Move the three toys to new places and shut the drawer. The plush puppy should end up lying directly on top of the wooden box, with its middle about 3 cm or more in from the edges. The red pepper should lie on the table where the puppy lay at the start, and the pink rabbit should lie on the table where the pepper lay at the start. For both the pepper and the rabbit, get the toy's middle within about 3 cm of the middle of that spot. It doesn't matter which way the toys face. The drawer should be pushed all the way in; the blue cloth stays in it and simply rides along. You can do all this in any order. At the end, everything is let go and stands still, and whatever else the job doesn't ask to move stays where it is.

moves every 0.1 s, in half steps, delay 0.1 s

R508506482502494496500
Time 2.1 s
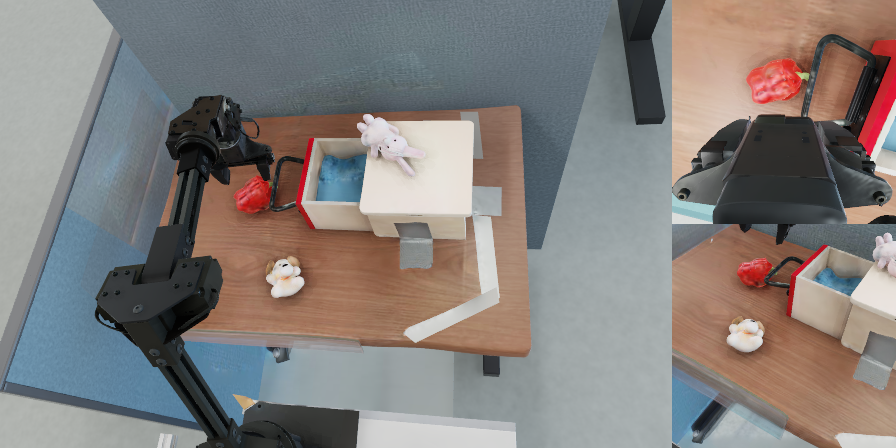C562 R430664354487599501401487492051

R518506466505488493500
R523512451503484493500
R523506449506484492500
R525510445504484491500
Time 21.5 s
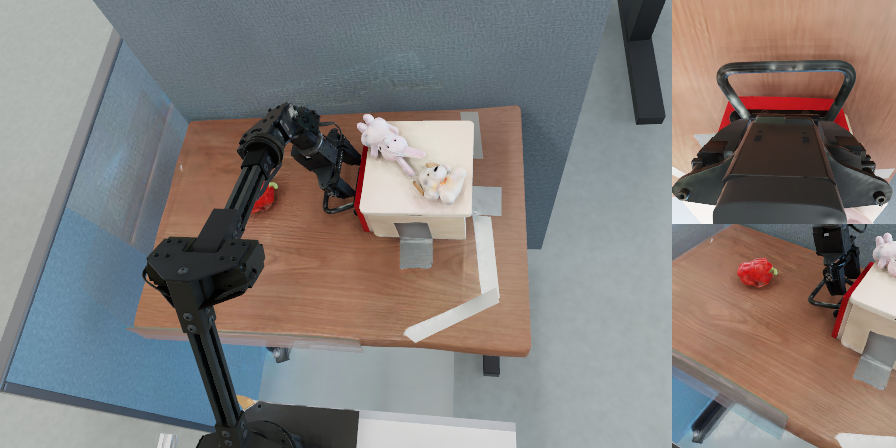C562 R468677356538592493486498401050

R517492496
R514492497
R515492495
R515492495
R512490496
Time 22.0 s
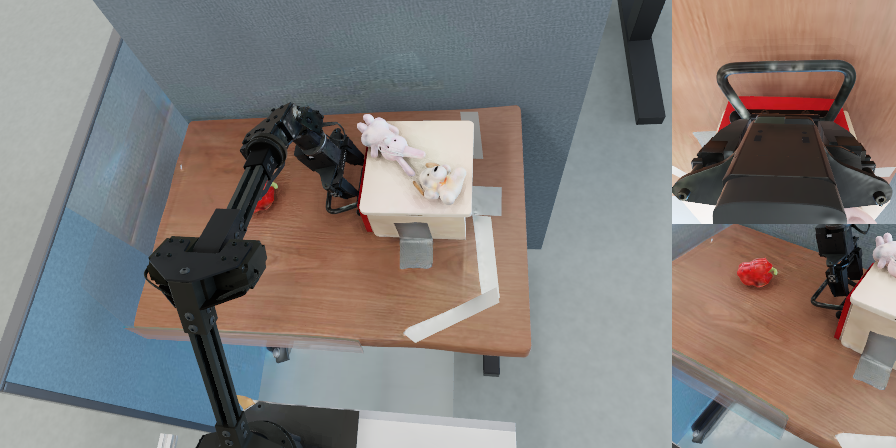C562 R469677356538592493486498401050

R510492498
R507496499
hold
hold
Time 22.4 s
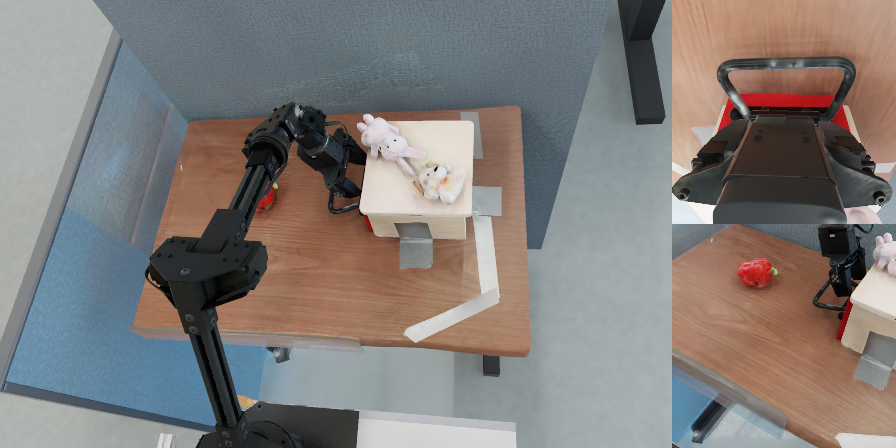C562 R470676355538592493486498401050

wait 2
R481498503
R461498505501500498500
R440500508501496503500
R420504505497492507500
R408504507496482516500
R401506509498474521500
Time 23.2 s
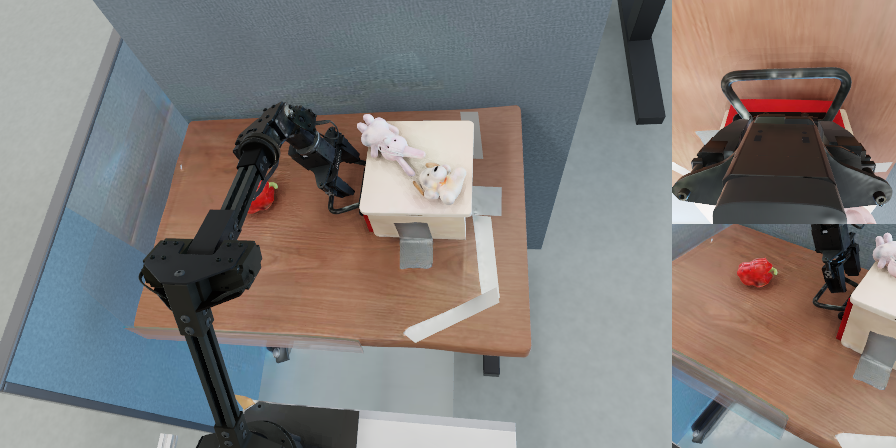C562 R465676356538592494486499401050

R404502507498472521500
R405502504498472521500
R403502503497472523500
R403502503498472521500
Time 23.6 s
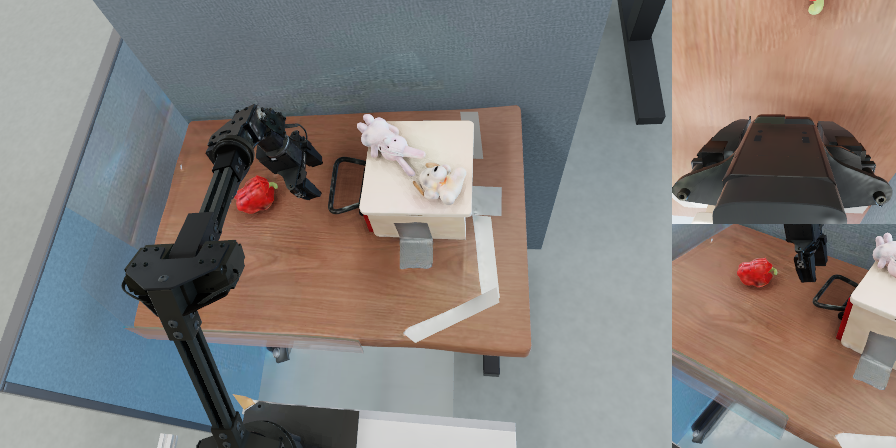C562 R452676356527596497501496400050

R407498505500472522500
R404496506500472522500
R405500504498474521500
R409508499494474519500
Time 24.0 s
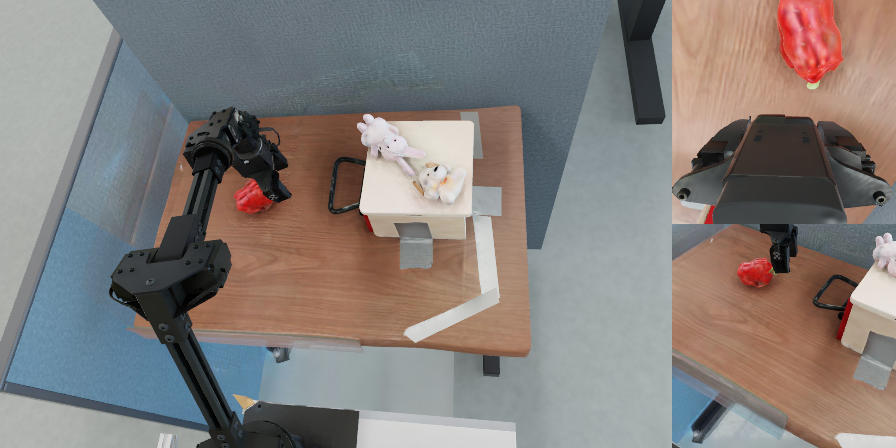C562 R439676357515599499517496402050

R431508499495482513500
R439508496495486513500
R439508496495484513500
R441508495495484511500
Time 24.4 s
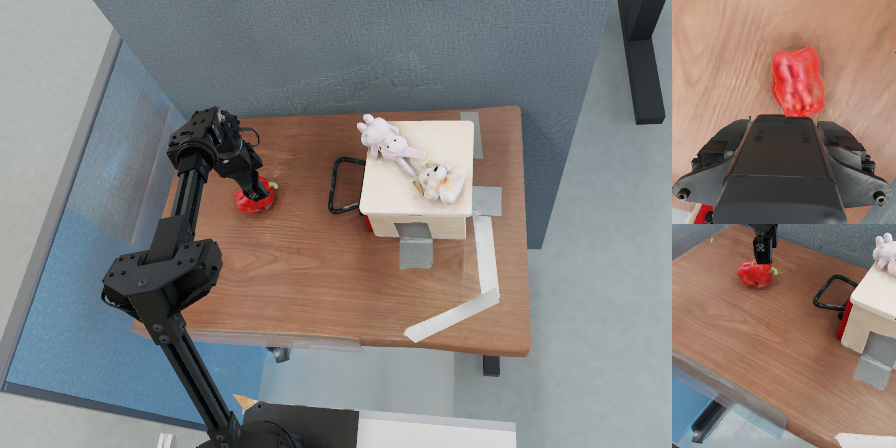C562 R430675358506600501527499404050

R443510496495486511500
R455510494494490508500
R461514495495492507500
R461516495496492505500
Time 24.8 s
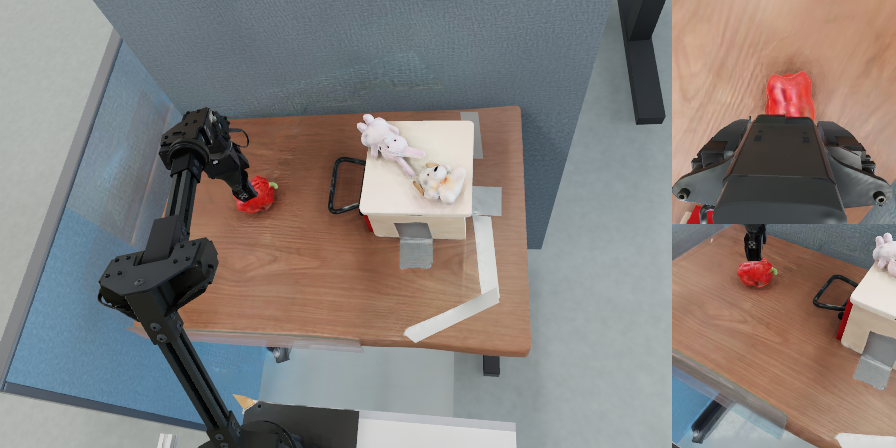C562 R426675358502600501532500405050

R459518494496492505500
R458516496496492505500
R458516496498494506500
R462516497498494506500
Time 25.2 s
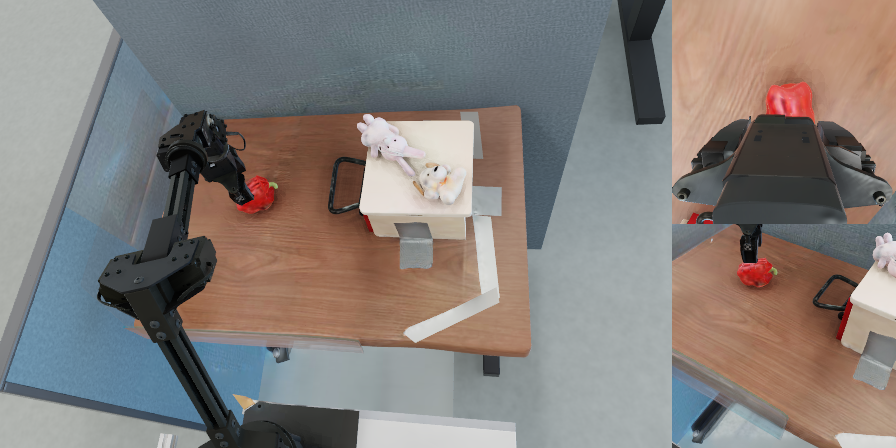C562 R424676357502600499533499406050

R464512498498494506500
R469510496497494503500
R471508497498494504500
R471508497498496504500
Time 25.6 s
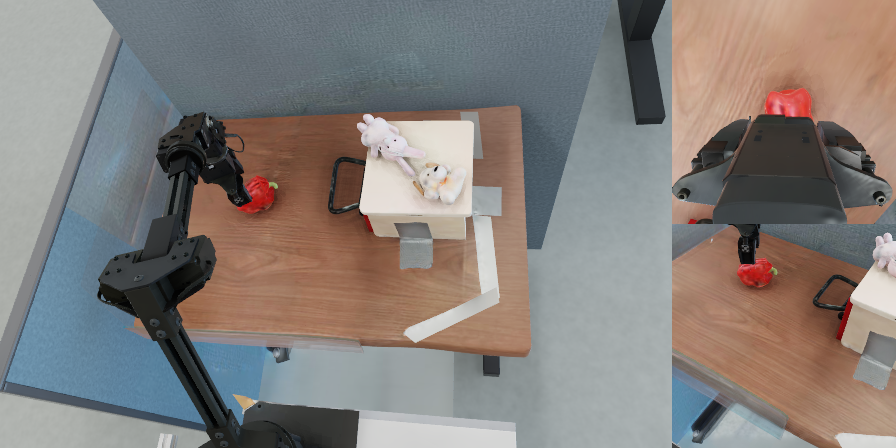C562 R423677357501600499534499406050

R471506497498494504500
R477506497
R487502499
R496502500
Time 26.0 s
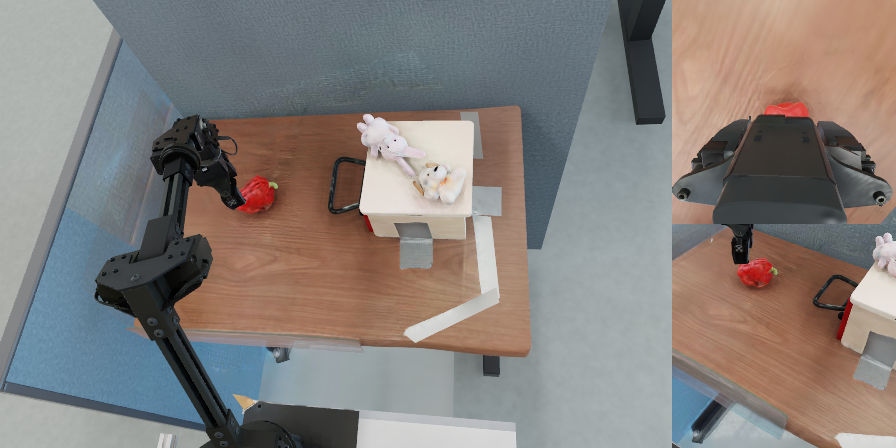C562 R419678357500600498536498407050

hold
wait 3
R497514497500492500500
R497530492500482500500
R497540492500488500500
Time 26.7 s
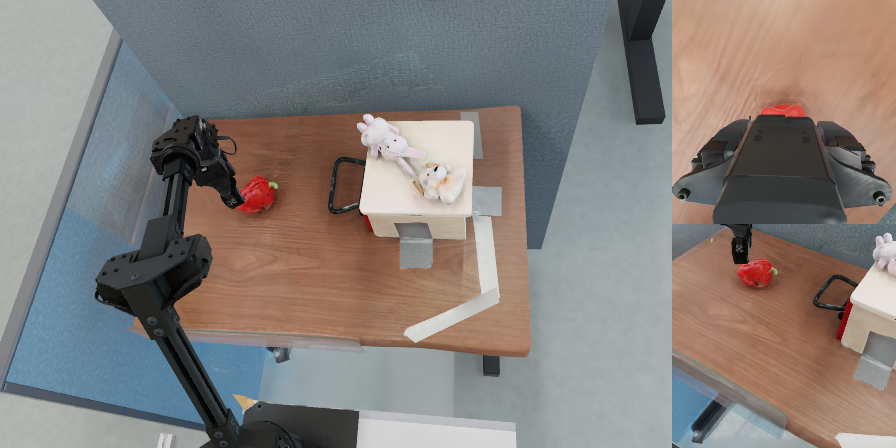C562 R419679358499600500540500408050

R501546492
R500540494
R500536494
R502524494
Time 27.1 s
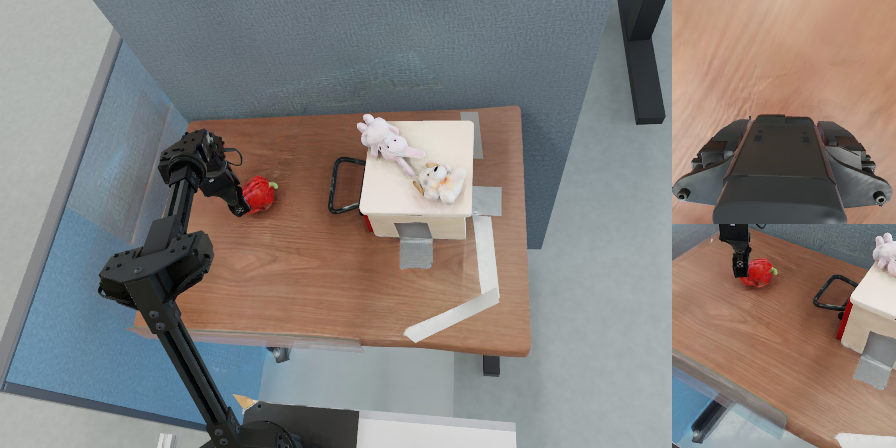C562 R418686357499600500543501410050

R502514496
R500506496498500499460
R502504496498502499460
R502504496498500499460
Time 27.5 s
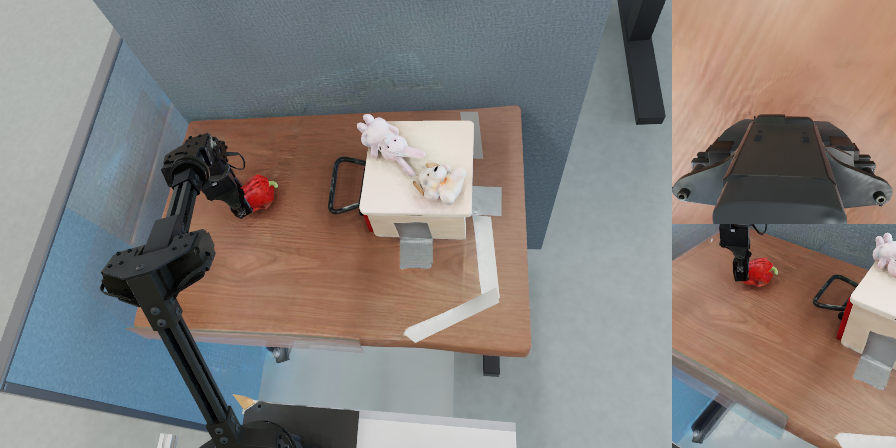C562 R418688357499600500543500410043

R502502496498500499460
R501502498500500500460
hold
R500482500
R499462502
R499452502502502501490
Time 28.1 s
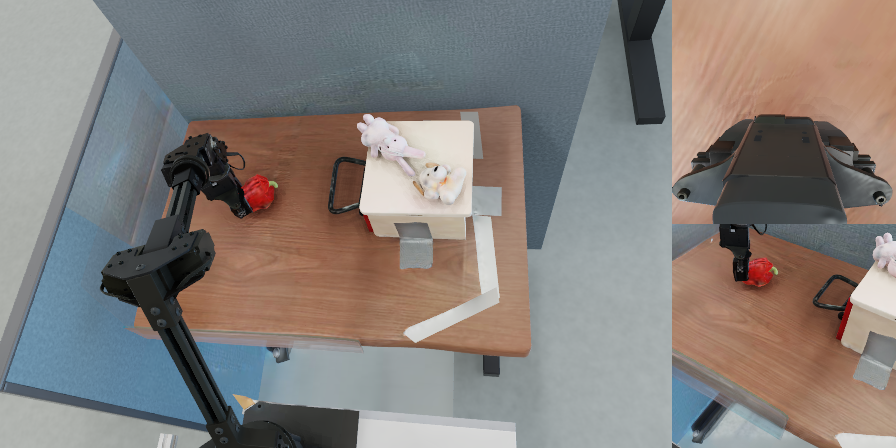C562 R418688357499600499543499410042

R499450502
R498460504
R500474504
R499486502
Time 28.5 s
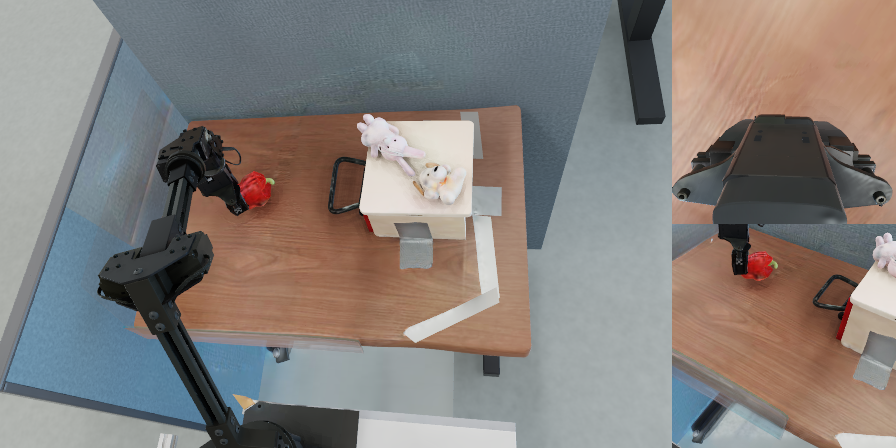C562 R418684356499600497543498410042

R499488502
R500488500
R500486500
R499490502
R501492503
